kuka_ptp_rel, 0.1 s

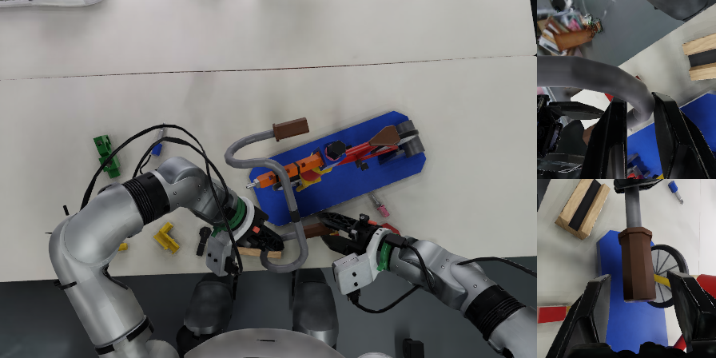R joints -86 -102 110 -33 12 -21 9, 207 -90 119, 30 75 -60, 70 25 67, 39. L joints -109 48 -110 0 32 -53 11, 180 -10 110, -36 -61 -71, 38 60 -71, 14. Camera 176 -7 862, 15 2 -99, 3 -100 -1

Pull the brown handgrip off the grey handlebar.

R: PTP_REL {A1 0.17, A2 0.70, A3 0.07, A4 -0.13, A5 -0.06, A6 0.73, A7 -0.52}
R: GRIP(39.7)
L: GRIP(0.0)
